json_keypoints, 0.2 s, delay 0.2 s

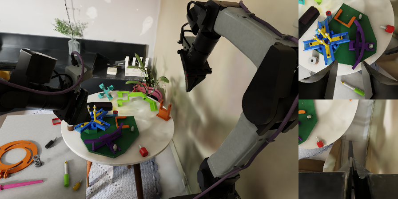R 270 -302 238, 42 0 -91, 1 -100 0, 1. L 260 24 155, 48 -72 -50, -83 -56 -1, 44. Camera -269 -20 560, 80 -24 -55, -21 -97 11
{"right": {"points": [219.4, -301.7, 346.9, 269.6, -290.9, 238.0, 269.8, -312.2, 238.0]}, "left": {"points": [202.1, 110.0, 215.3, 233.9, 6.3, 155.0, 286.7, 41.6, 155.6]}}

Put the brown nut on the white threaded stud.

{"right": {"points": [219.4, -301.6, 347.2, 269.5, -290.6, 238.2, 269.7, -312.5, 238.3]}, "left": {"points": [250.1, 136.7, 232.4, 282.1, 47.2, 152.5, 331.4, 88.4, 151.9]}}
